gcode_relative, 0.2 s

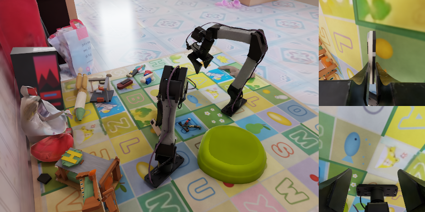R 248 -290 177, 33 0 -94, 1 -100 0, 85. L 200 142 48, 46 47 -75, -30 -72 -63, 9. Camera -418 802 873, 53 -58 -62, -73 -68 0

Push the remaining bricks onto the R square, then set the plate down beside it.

T1 G91 G1 X0.0 Y0.0 Z0.0 A0.0 B0.0 C0.0 S84.7
T2 G91 G1 X0.3 Y0.0 Z-0.4 A-0.1 B0.1 C-0.1 S0.0
